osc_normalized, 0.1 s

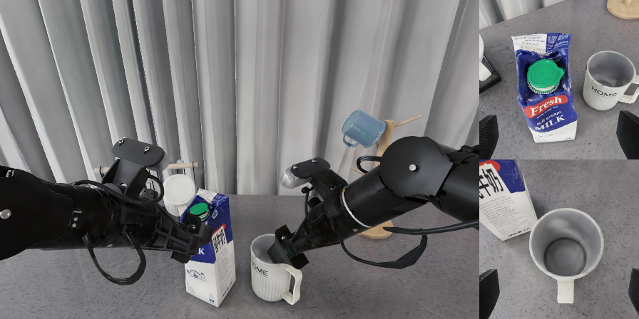R 442 -101 159, 47 42 -78, 65 -76 -1, 99. L 411 84 209, 70 -41 -59, -51 -86 0, 89. Camera 113 -7 433, 92 0 -39, 0 -100 0

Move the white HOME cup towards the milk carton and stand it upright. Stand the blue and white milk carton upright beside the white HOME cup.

[0.005, 0.002, -0.001, 0.000, 0.000, 0.000, -0.99, 0.007, -0.001, -0.003, 0.000, 0.000, 0.000, -0.80]
